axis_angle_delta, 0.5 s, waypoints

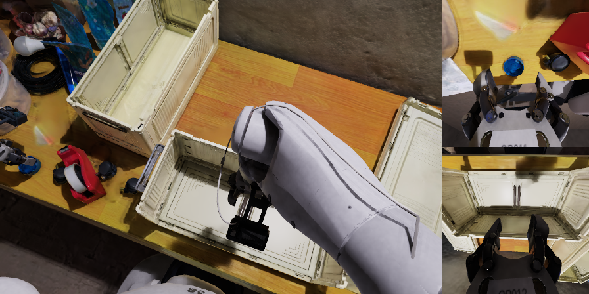R 325 -8 281, -19 -3 -98, -2 100 -2, 55. L 257 659 75, 18 -1 -98, -6 -100 0, 84. Camera 182 6 938, 33 12 -93, 35 -94 0

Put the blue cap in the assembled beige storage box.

right position: 0.0 0.0 0.0; rotation: 0.96 0.24 0.10 0.1; gripper: 5.6
left position: -0.9 1.1 -1.1; rotation: 0.28 -0.44 0.85 0.2; gripper: 8.4
